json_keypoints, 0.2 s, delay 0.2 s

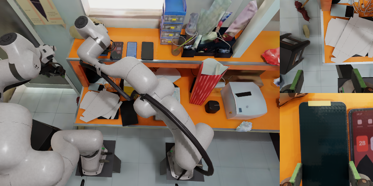R 593 253 375, 39 -4 -92, 0 -100 4, 78. L 337 470 423, 20 0 -98, 0 -100 0, 82. Camera -162 -32 1156, 48 2 -87, 4 -100 -1
{"right": {"points": [546.8, 257.5, 485.2, 593.5, 302.1, 372.8, 593.0, 204.5, 376.4]}, "left": {"points": [313.2, 470.6, 540.7, 337.1, 419.3, 423.1, 337.5, 521.6, 423.1]}}

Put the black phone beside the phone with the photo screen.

{"right": {"points": [544.4, 265.3, 461.4, 589.3, 299.4, 349.9, 588.4, 229.6, 350.0]}, "left": {"points": [313.1, 470.5, 540.5, 337.0, 419.2, 422.9, 337.5, 521.7, 423.0]}}
